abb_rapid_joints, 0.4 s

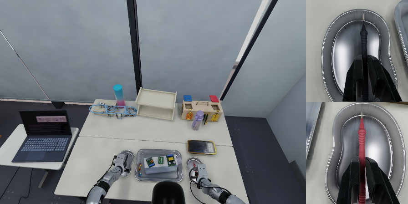R joints -25 -86 50 -28 97 12 -32, 272 -206 34, 69 9 -72, 10 -99 -2, 9. L joints -24 82 -34 -6 -89 27 10, 314 253 38, 68 -12 -72, -15 -99 3, 9. Camera -75 47 1052, 68 3 -73, 5 -100 0
T_ROB_R: MoveAbsJ [-25.3,-86.2,49.7,-28.1,97.1,11.8,-32.1], vmax, fine, tool0;
T_ROB_R: g_MoveTo 8.9;
T_ROB_L: MoveAbsJ [-24.0,82.1,-34.4,-6.5,-89.0,27.5,10.4], vmax, fine, tool0;
T_ROB_L: g_MoveTo 8.9;

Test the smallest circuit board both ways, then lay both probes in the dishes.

T_ROB_R: MoveAbsJ [-23.8,-80.7,50.5,-22.9,90.6,10.5,-31.5], vmax, fine, tool0;
T_ROB_R: g_MoveTo 0.0;
T_ROB_L: MoveAbsJ [-23.3,77.5,-36.7,-1.9,-83.2,23.5,9.0], vmax, fine, tool0;
T_ROB_L: g_MoveTo 0.0;
